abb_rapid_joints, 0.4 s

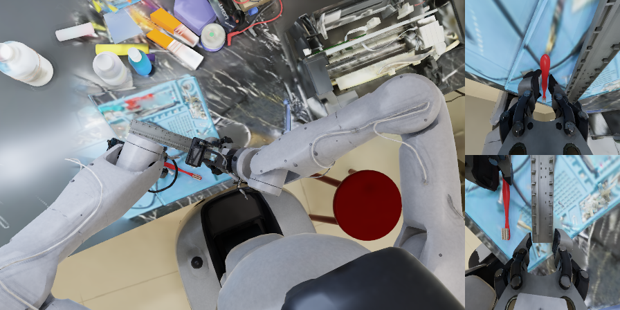R joints 8 -73 -43 -112 18 39 3, 326 43 23, 36 46 -81, 78 -63 -1, 43. L joints -14 -54 41 -101 -118 45 17, 342 172 23, -7 -8 -99, 74 -67 0, 13. Camera 332 79 1039, -4 -10 -99, -35 -93 10
T_ROB_R: MoveAbsJ [7.6,-73.1,-42.6,-112.0,18.2,38.8,3.3], vmax, fine, tool0;
T_ROB_R: g_MoveTo 42.8;
T_ROB_L: MoveAbsJ [-14.0,-53.9,41.0,-101.4,-117.8,45.1,17.3], vmax, fine, tool0;
T_ROB_L: g_MoveTo 12.7;

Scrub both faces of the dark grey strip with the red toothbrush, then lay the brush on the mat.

T_ROB_R: MoveAbsJ [7.6,-73.3,-42.6,-112.0,18.1,38.7,3.3], vmax, fine, tool0;
T_ROB_R: g_MoveTo 62.2;
T_ROB_L: MoveAbsJ [-14.1,-54.0,41.4,-101.4,-117.7,44.8,17.1], vmax, fine, tool0;
T_ROB_L: g_MoveTo 28.9;
